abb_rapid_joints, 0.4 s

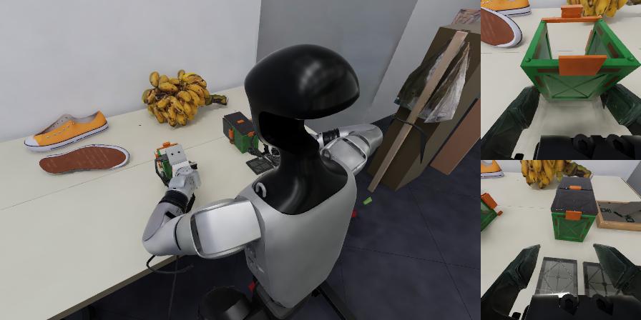R joints -30 -77 47 -29 84 2 -42, 329 -193 69, 88 3 -47, 4 -100 1, 81. L joints -47 33 -46 9 -66 19 42, 421 87 31, 89 -6 -46, -8 -100 -1, 80. Camera -175 232 572, 62 -43 -66, -57 -83 0
T_ROB_R: MoveAbsJ [-30.0,-77.0,47.4,-28.5,84.3,2.1,-41.6], vmax, fine, tool0;
T_ROB_R: g_MoveTo 80.9;
T_ROB_L: MoveAbsJ [-47.4,33.5,-46.2,9.3,-66.4,19.4,42.1], vmax, fine, tool0;
T_ROB_L: g_MoveTo 80.4;

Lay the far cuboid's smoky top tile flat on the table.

T_ROB_R: MoveAbsJ [-30.6,-69.0,44.6,-26.3,82.8,3.4,-51.5], vmax, fine, tool0;
T_ROB_R: g_MoveTo 81.8;
T_ROB_L: MoveAbsJ [-43.1,38.5,-44.3,-6.4,-70.1,21.9,50.7], vmax, fine, tool0;
T_ROB_L: g_MoveTo 81.8;
